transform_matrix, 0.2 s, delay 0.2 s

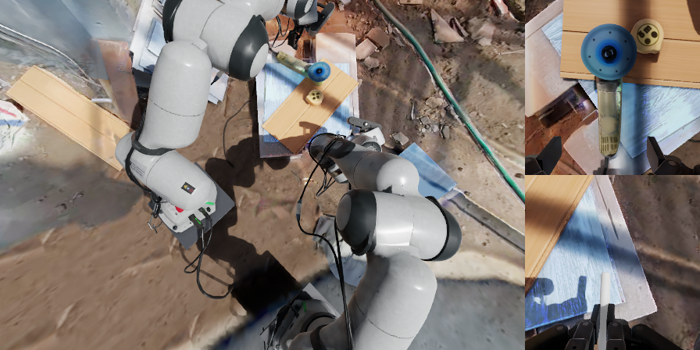R 614 54 170, 44 23 -87, 47 -88 0, 11. L 714 467 324, 11 -5 -99, -98 -16 -10, 90. Camera 63 17 1199, 17 17 -97, 72 -69 0
right matrix: 0.767 0.470 0.437 0.614 0.408 -0.883 0.234 0.054 0.496 -0.001 -0.869 0.170; gripper: 0.011
left matrix: 0.156 -0.982 0.107 0.714 -0.986 -0.161 -0.047 0.467 0.064 -0.098 -0.993 0.324; gripper: 0.090

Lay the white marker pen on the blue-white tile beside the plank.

right matrix: 0.807 0.261 0.530 0.701 0.219 -0.965 0.141 0.148 0.548 0.002 -0.836 0.159; gripper: 0.000
left gripper: 0.089
